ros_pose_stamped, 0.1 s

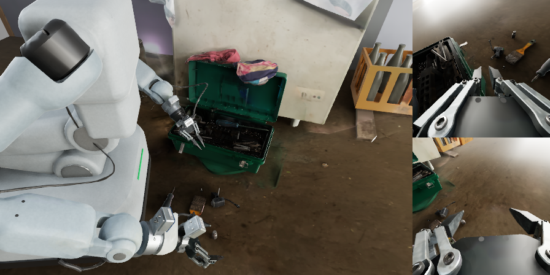R 293 -335 223, 78 20 -60, 25 -97 1, 101. L 279 122 171, 55 -58 -60, -82 -53 -24, 17. Camera 232 -705 953, 6 75 -66, 100 -8 0
right_pose: {position: {x: 0.2925, y: -0.3355, z: 0.2230}, orientation: {x: -0.886, y: -0.117, z: -0.445, w: 0.053}}
right_gripper: {position: 0.1014}
left_pose: {position: {x: 0.2792, y: 0.1221, z: 0.1707}, orientation: {x: 0.758, y: -0.474, z: 0.433, w: 0.114}}
left_gripper: {position: 0.0172}

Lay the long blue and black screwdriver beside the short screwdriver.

left_pose: {position: {x: 0.2958, y: 0.1355, z: 0.1810}, orientation: {x: 0.771, y: -0.445, z: 0.443, w: 0.105}}
left_gripper: {position: 0.0169}
